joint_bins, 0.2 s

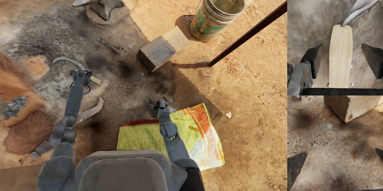R joints -92 67 22 115 21 -26 9, 415 -219 244, 81 10 -58, 12 -99 0, 101. L joints 36 -72 -12 -56 -97 17 -53, 618 292 113, 40 2 -92, 82 -45 34, 59. Camera 152 -6 1320, 25 -11 -96, -2 -99 10

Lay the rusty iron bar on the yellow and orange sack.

128 128 128 128 128 128 128 255 128 128 128 128 128 128 128 151
